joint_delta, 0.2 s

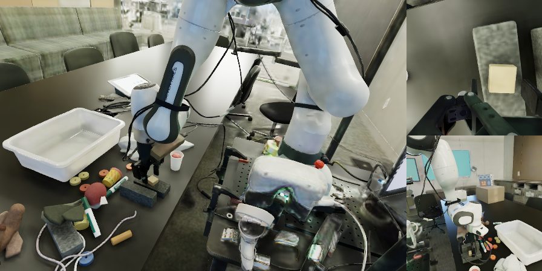R joints 12 38 -1 -132 8 164 19, 458 90 48, -9 2 -100, 28 96 0, 54. Camera 181 675 644, 16 -84 -52, -95 -28 16

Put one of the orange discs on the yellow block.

R498496502499502499504501
